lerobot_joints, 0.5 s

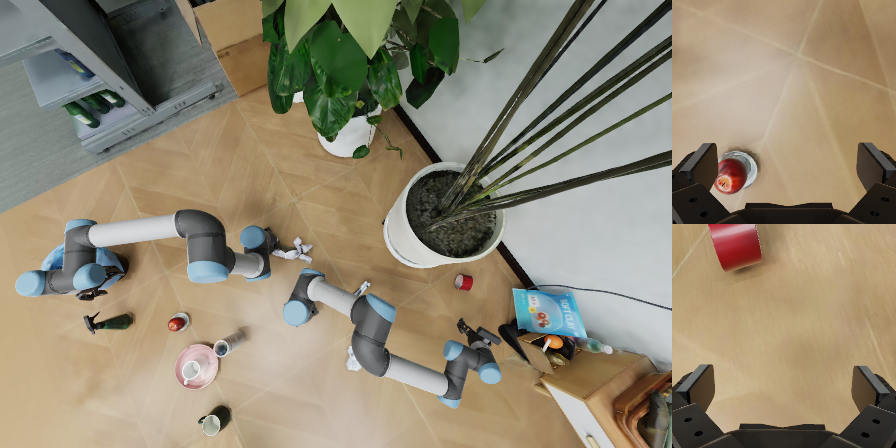R joints -235 -46 64 -111 -59 -82, 660 -692 147, 45 26 -86, 47 -88 -3, 85. L joints -23 -85 82 -87 -90 45, -539 288 365, 1 0 -100, 93 37 1, 85. Camera 222 -190 1437, 12 19 -97, 85 -53 0
{"right_j1.pos": -234.8, "right_j2.pos": -46.1, "right_j3.pos": 64.3, "right_j4.pos": -111.0, "right_j5.pos": -58.9, "right_j6.pos": -82.0, "right_grip.pos": 100, "left_j1.pos": -23.1, "left_j2.pos": -84.8, "left_j3.pos": 82.2, "left_j4.pos": -87.0, "left_j5.pos": -90.1, "left_j6.pos": 45.1, "left_grip.pos": 100}

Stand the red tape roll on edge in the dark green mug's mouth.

{"right_j1.pos": -226.3, "right_j2.pos": -42.7, "right_j3.pos": 60.0, "right_j4.pos": -108.1, "right_j5.pos": -54.9, "right_j6.pos": -88.7, "right_grip.pos": 100, "left_j1.pos": -23.1, "left_j2.pos": -84.8, "left_j3.pos": 82.2, "left_j4.pos": -87.0, "left_j5.pos": -90.1, "left_j6.pos": 45.1, "left_grip.pos": 100}
